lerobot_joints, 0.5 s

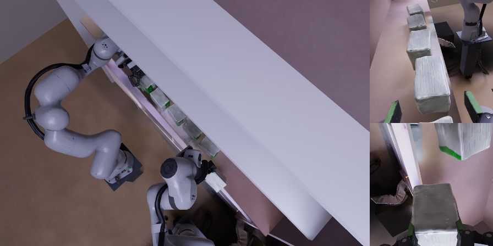R joints 40 -41 8 -135 -23 94 -34, 297 -130 124, 35 -33 -87, 92 -5 39, 51. L joints -56 -41 80 -115 -21 83 110, 399 396 98, -6 -90 -42, -100 8 -2, 88. Camera 164 -108 1237, 19 20 -96, 73 -68 0
{"right_j1.pos": 40.1, "right_j2.pos": -41.4, "right_j3.pos": 8.2, "right_j4.pos": -134.9, "right_j5.pos": -23.4, "right_j6.pos": 93.8, "right_j7.pos": -34.3, "right_grip.pos": 59, "left_j1.pos": -56.3, "left_j2.pos": -40.7, "left_j3.pos": 80.5, "left_j4.pos": -115.1, "left_j5.pos": -21.4, "left_j6.pos": 83.0, "left_j7.pos": 110.2, "left_grip.pos": 100}

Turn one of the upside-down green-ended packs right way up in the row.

{"right_j1.pos": 36.9, "right_j2.pos": -30.5, "right_j3.pos": 8.6, "right_j4.pos": -132.8, "right_j5.pos": -31.1, "right_j6.pos": 96.6, "right_j7.pos": -33.9, "right_grip.pos": 13, "left_j1.pos": -56.1, "left_j2.pos": -40.7, "left_j3.pos": 80.1, "left_j4.pos": -115.1, "left_j5.pos": -21.5, "left_j6.pos": 83.2, "left_j7.pos": 109.9, "left_grip.pos": 100}
